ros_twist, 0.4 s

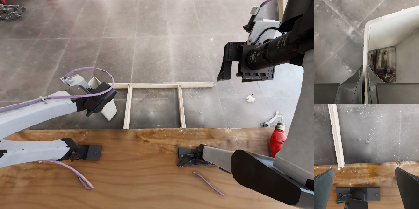R 272 -354 304, 48 1 -88, 0 -100 -1, 87. L 266 274 106, 54 69 -47, 74 -66 -12, 4. Camera 30 -103 618, 38 3 -92, 4 -100 -2

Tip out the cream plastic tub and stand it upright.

right_twist: {linear: {x: 0.000, y: 0.000, z: 0.000}, angular: {x: 0.00, y: 0.00, z: 0.00}}
right_gripper: {position: 0.087}
left_twist: {linear: {x: 0.001, y: 0.000, z: 0.067}, angular: {x: 0.00, y: -0.01, z: 0.01}}
left_gripper: {position: 0.000}
